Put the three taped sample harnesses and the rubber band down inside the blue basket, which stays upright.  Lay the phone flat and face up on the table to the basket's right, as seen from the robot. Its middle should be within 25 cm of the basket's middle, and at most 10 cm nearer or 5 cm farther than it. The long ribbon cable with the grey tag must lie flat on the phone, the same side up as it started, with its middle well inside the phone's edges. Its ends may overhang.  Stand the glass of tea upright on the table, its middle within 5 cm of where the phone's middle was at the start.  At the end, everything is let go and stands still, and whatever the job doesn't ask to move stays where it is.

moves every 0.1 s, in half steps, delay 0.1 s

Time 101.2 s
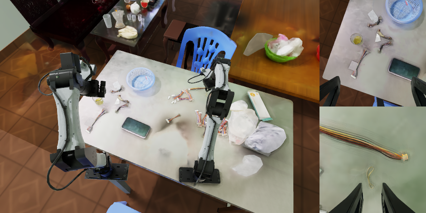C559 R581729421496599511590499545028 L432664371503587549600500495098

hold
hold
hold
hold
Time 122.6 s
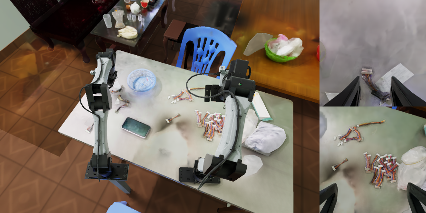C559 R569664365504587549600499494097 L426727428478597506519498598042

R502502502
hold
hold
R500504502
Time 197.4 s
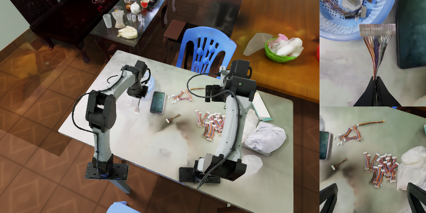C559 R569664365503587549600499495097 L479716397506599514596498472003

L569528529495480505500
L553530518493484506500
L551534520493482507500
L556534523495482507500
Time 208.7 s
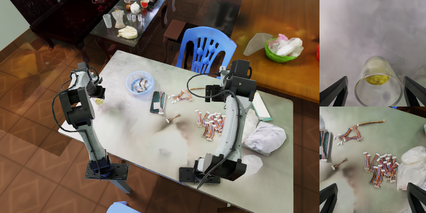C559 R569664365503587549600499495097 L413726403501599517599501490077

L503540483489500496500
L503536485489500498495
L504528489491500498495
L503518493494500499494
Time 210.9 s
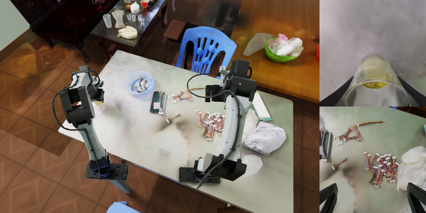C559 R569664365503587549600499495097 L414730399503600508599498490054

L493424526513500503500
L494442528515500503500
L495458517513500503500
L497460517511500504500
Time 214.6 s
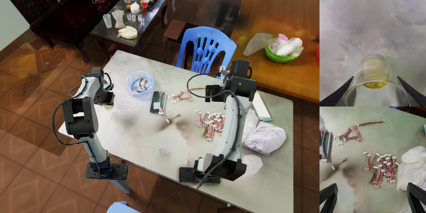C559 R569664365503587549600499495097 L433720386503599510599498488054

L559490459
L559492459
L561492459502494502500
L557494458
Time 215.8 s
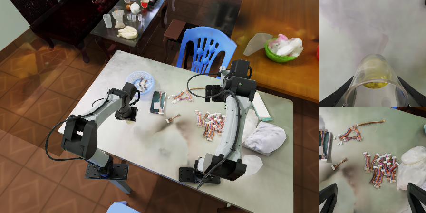C559 R569664365503587549600499495097 L466720364503599511599499485054

L524532479501492504500
L519528482501494504500
L512520487501494504500
L505520493
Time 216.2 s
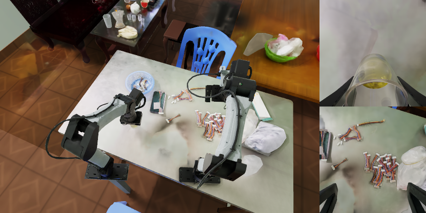C559 R569664365503587549600499495097 L471725361503599512599499487054

L500522498
L496522499
L495524497
L495524497
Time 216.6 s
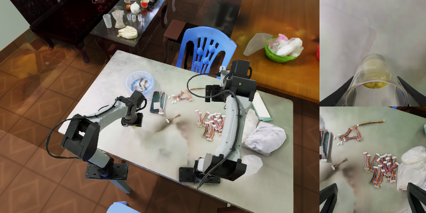C559 R569664365503587549600499495097 L472727360503599513599498489054

L495526497497500505500
L495526497497500507500
L495522497495502507500
L495516497495502507500
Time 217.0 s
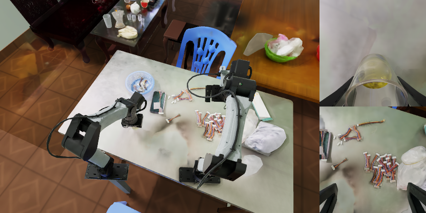C559 R569664365503587549600499495097 L472729360504599513599498490054

L495512497497502505500
L498512498
L498510498
L498508498
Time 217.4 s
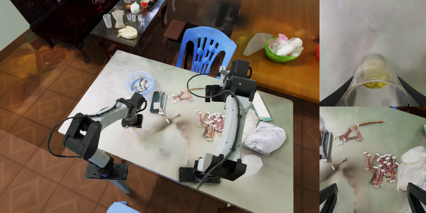C559 R569664365503587549600499495097 L471730360503599513599498490054

L498506498
L498506498
L498506498
L498506498
L498504498498500502522
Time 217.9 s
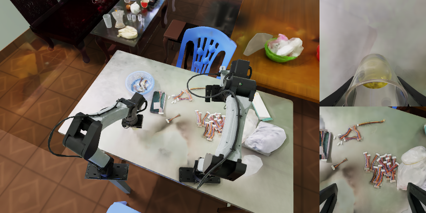C559 R569664365503587549600499495097 L471731360502599513599499489054

L498504498498500502522
L498502498500500502512
hold
hold
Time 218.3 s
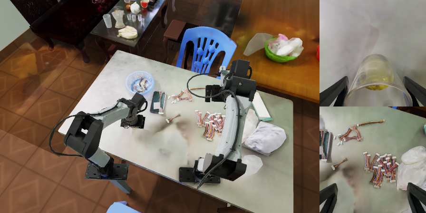C559 R569664365503587549600499495097 L471732360501599512599501489075

hold
L500482500
L502464500
L503430504
L510394516507500494500
L508364529521498492500
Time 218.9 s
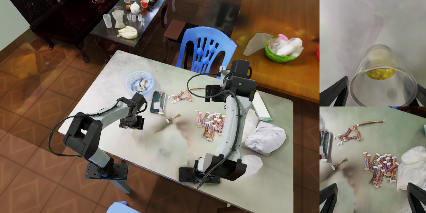C559 R569664365503587549600499495097 L469728357498600507599503489075

L498352531529498490500
L474352530531496492509
L456354532531496494509
L432366535532496495509
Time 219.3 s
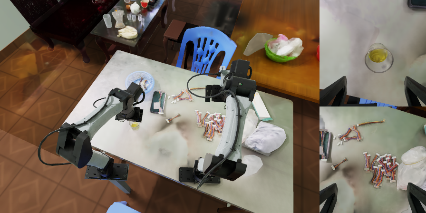C559 R569664365503587549600499495097 L468707360501599517600501490082

L417374535532500495505
L409380533530502498508
L408380531530504498506
L412382528528508498507
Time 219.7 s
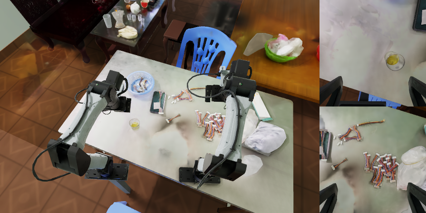C559 R569664365503587549600499495097 L453689365500595530600501497093

L413384526528510496500
L417384523528512496500
L419388525528512496500
L455426520520514496500
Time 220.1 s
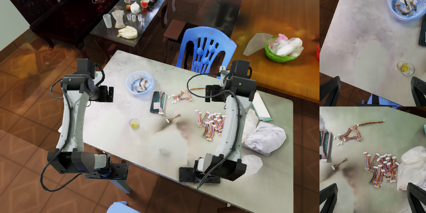C559 R569664365503587549600499495097 L436671369499590543600501501098

L486462513511516496500
L509482504505514495500
L507484503504508497500
L505484503504504497500
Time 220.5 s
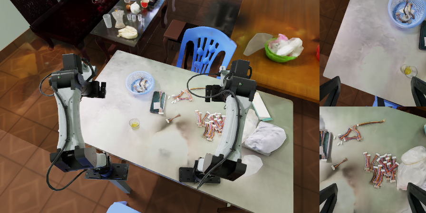C559 R569664365503587549600499495097 L432666371501588547600501496098

L504484501504504497500
L502488502
L502494502
L500496500
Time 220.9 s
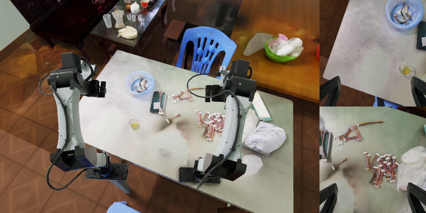C559 R569664365503587549600499495097 L432664371503588548600500494098

hold
hold
hold
hold
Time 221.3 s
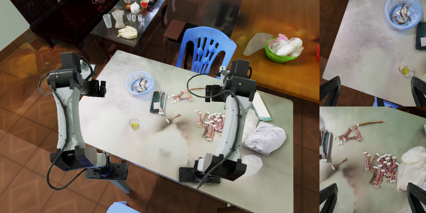C559 R569664365503587549600499495097 L432664371503587548600500494098

hold
L515520513498500500495
L532540526496500501495
L544562536492498500490
L546578535487494499492
L544580536486490501500
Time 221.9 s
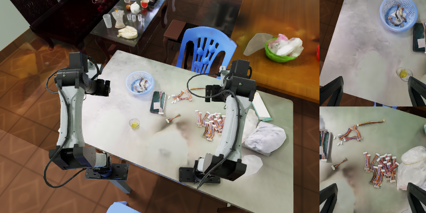C559 R569664365503587549600499495097 L438668376505587549599499490088

L544578534486490501491
L544576534488490502495
L542578534488488502500
L528560519490490502500
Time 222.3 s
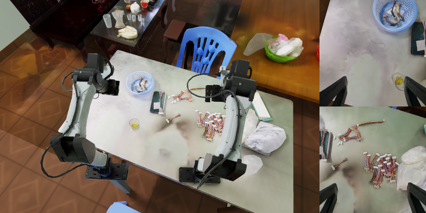C559 R569664365503587549600499495097 L447678383506589545599499490079

L526562519489490504490
L534564526491490504495
L544576534491492504493
L530566518488492502495
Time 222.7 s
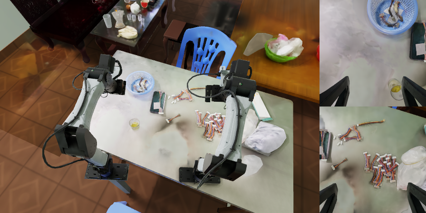C559 R569664365503587549600499495097 L453686388505591542600499491072

L528562517489492504490
L534562524493492504491
L546572533491494504495
L533562520491494504500
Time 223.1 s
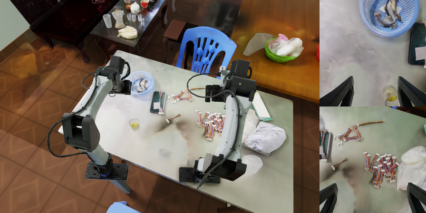C559 R569664365503587549600499495097 L459695393505592538600498491061

L531560520493492504491
L536554527496492503495
L545568531493494504500
L534554524493494504500
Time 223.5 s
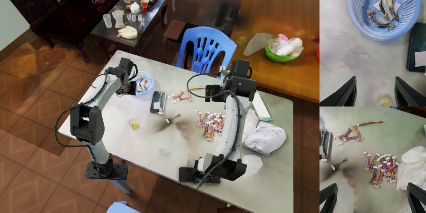C559 R569664365503587549600499495097 L465704397504594533600498492054

L528550527496494503490
L527548533500494502495
L532562536498494502493
L523554524497496505500
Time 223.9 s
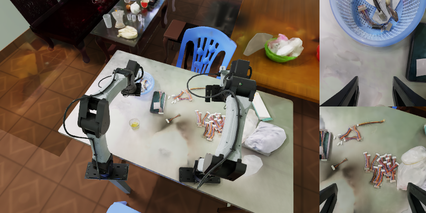C559 R569664365503587549600499495097 L470714402504596529600498492047

L516550517501496504500
L512542518505496503500
L508546511503496504500
L504558499495496505500
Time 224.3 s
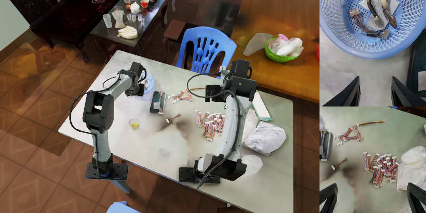C559 R569664365503587549600499495097 L473720406505595531600498492043

L500556492493496506500
L500544490495496505500
L500538488495496505500
L500538490497496505500
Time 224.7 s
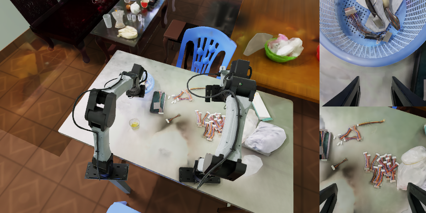C559 R569664365503587549600499495097 L473725408504595530600498492043

L500542490497496505500
L498544488495496505500
L497544486495496505500
L498540488495496505500
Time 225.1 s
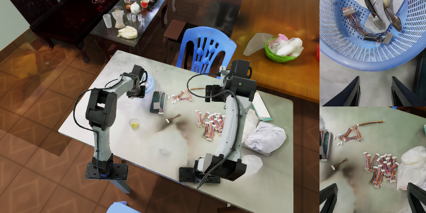C559 R569664365503587549600499495097 L474728408504595531600498492043

L497534486495496505500
L497530486495496505500
L497524486497496505500
L497524486497496505500
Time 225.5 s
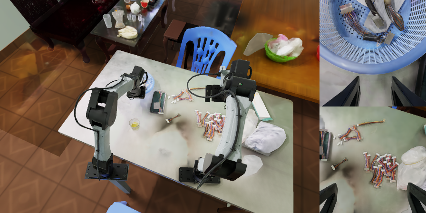C559 R569664365503587549600499495097 L474729409504595530600498492043

L497524486495496505500
L497524486495496505500
L498520488497496505500
L498512490
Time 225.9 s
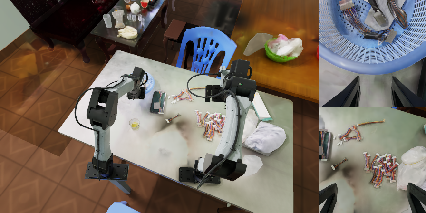C559 R569664365503587549600499495097 L473731408503596529600499494043

L499506496
hold
hold
hold
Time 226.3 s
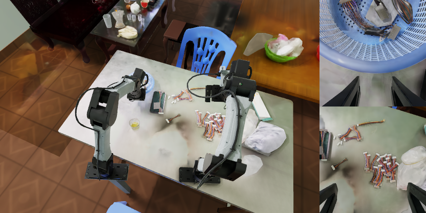C559 R569664365503587549600499495097 L473732407501596529600500495043

hold
L502500508
L501498516
L503498524
L505488532
L502482528
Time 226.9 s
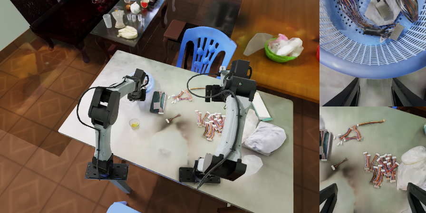C559 R569664365503587549600499495097 L473735407501596527600501495043

L502480528
L502482528
L502484528
L500484529
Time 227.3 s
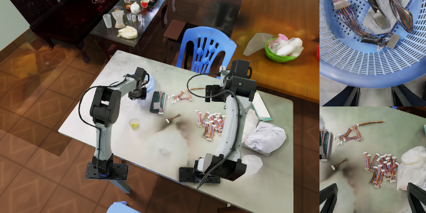C559 R569664365503587549600499495097 L474734410501596528600501495043

L500484529
L500482529
L499482523
L497482517
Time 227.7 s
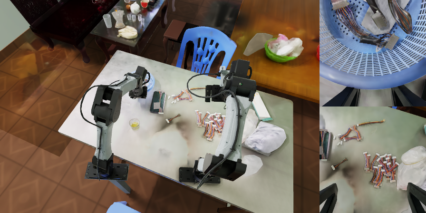C559 R569664365503587549600499495097 L475734412501596528600501495043

L497484515
L497484515
L497486513
L496492509
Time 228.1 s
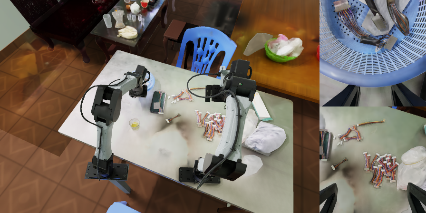C559 R569664365503587549600499495097 L475733413501596529600500495043

L498496502
hold
hold
hold
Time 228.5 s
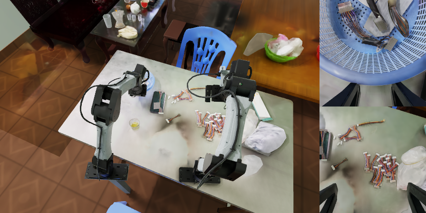C559 R569664365503587549600499495097 L474732414501596529600501494043

L503500504
L504500507
L503502505
hold
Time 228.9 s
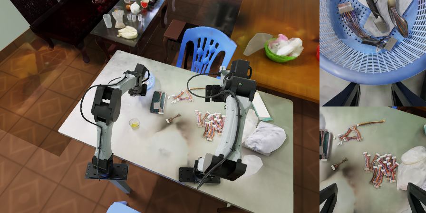C559 R569664365503587549600499495097 L474732415501596529600501494043

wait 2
L500496480
L498492460
L497460437
L498416429
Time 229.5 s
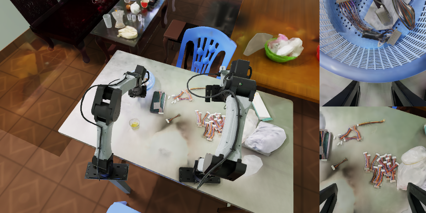C559 R569664365503587549600499495097 L473734411500597526600502494043

L498366441513500495507
L499348447517498494507
L480360443518498496514
L462372443516498497511
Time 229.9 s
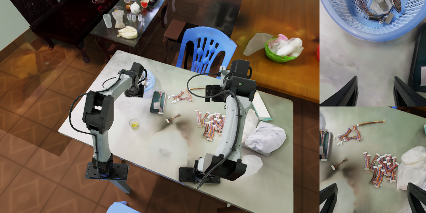C559 R569664365503587549600499495097 L471717402501596528600501493052

L441380441518498498515
L423392434516498499511
L414402430514500499515
L416408430512502500511
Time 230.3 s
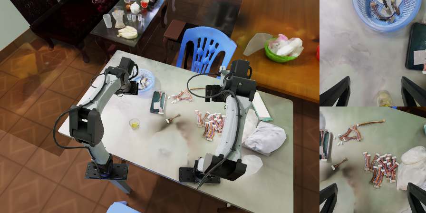C559 R569664365503587549600499495097 L462697394502593536600500496073

L420410429512504500515
L422410430514506499510
L425402434516508499512
L426392440520508500508
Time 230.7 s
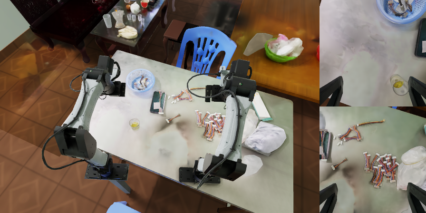C559 R569664365503587549600499495097 L447684382501592538600500498092

L429388441522510499500
L430390439520510500500
L461424459516512501500
L492456481515514501500
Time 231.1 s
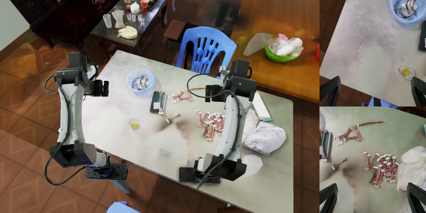C559 R569664365503587549600499495097 L432668373500590545600500500098

L510484490508512498500
L508490490504506499500
L506490491
L504490491
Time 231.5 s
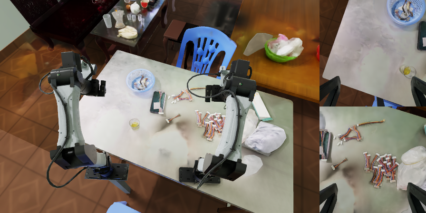C559 R569664365503587549600499495097 L432665372502588547600500495098

L505490493
L503490493
L501494496
hold
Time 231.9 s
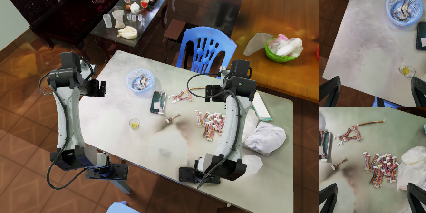C559 R569664365503587549600499495097 L432664371503588548600500494098

hold
hold
hold
hold
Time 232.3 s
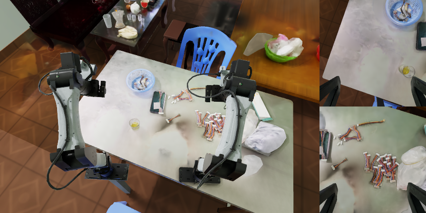C559 R569664365503587549600499495097 L432664371503588548600500494098

hold
hold
hold
hold
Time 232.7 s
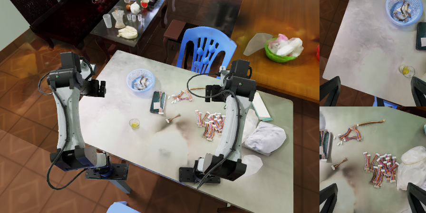C559 R569664365503587549600499495097 L432664371503587548600500494098

hold
hold
hold
hold
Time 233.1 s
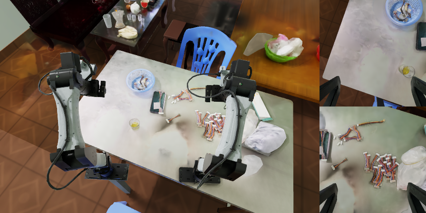C559 R569664365503587549600499495097 L432664371503587548600500494098

done
